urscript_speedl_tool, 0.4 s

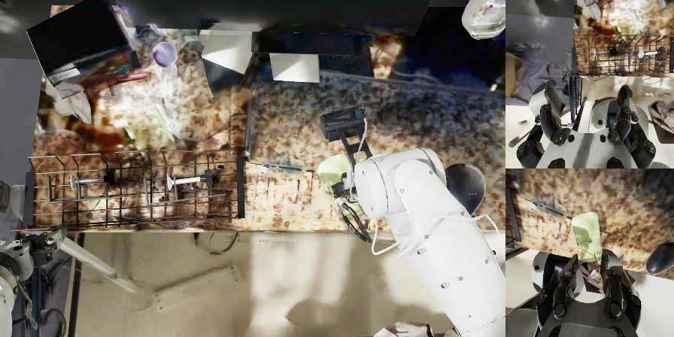R 173 968 282, -7 96 28, 96 0 26, 40. L -341 879 185, -3 76 64, 100 1 4, 100. Camera 1055, 0 95 31, 100 0 0

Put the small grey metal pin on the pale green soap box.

speedl(in_tool([-0.120, 0.056, -0.169, -0.12, 0.60, 0.24]), a=5) # right
rq_move(100) # right
speedl(in_tool([0.000, 0.000, 0.000, 0.00, 0.00, 0.00]), a=5) # left
rq_move(43) # left
